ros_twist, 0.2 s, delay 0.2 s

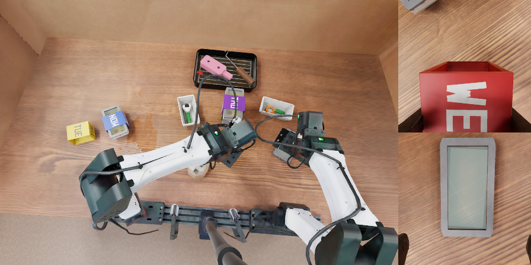R 242 -285 99, 29 -17 -94, -49 -87 0, 94. L 209 -48 135, 27 -20 -94, -60 -80 0, 55. Camera -19 39 858, 37 1 -93, 6 -100 1

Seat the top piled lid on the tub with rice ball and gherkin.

right_twist: {linear: {x: 0.020, y: -0.011, z: -0.114}, angular: {x: 0.00, y: -0.03, z: 0.00}}
right_gripper: {position: 0.095}
left_twist: {linear: {x: 0.000, y: 0.000, z: 0.000}, angular: {x: 0.00, y: 0.00, z: 0.00}}
left_gripper: {position: 0.014}
